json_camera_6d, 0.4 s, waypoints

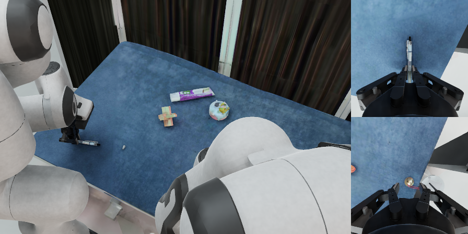R 81 287 957, 0 62 79, -13 78 -61, 54. L -339 72 1158, 0 62 79, -18 77 -61, 10. Camera 986, 0 -61 -79
{"right": {"position": [0.081, 0.287, 0.957], "rotation": [0.991, 0.103, -0.082, -0.132, 0.780, -0.611], "gripper": 0.054}, "left": {"position": [-0.339, 0.072, 1.158], "rotation": [0.983, 0.145, -0.111, -0.183, 0.775, -0.605], "gripper": 0.010}}

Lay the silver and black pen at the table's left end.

{"right": {"position": [0.081, 0.287, 0.957], "rotation": [0.991, 0.103, -0.082, -0.132, 0.780, -0.611], "gripper": 0.054}, "left": {"position": [-0.339, 0.072, 1.160], "rotation": [0.983, 0.147, -0.111, -0.184, 0.776, -0.603], "gripper": 0.035}}
